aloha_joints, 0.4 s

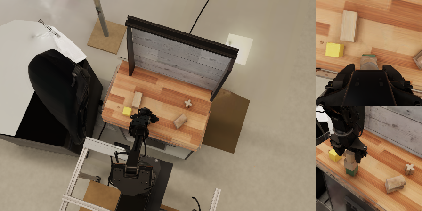R joints 12 -10 58 6 26 -4, 207 48 82, 25 6 -97, 21 -98 0, 47. Camera -35 -65 1305, 24 7 -97, 30 -95 1
[0.213, -0.175, 1.021, 0.097, 0.462, -0.070, 0.83]

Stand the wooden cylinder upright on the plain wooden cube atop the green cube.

[0.212, -0.545, 1.125, 0.068, 0.725, -0.037, 0.99]
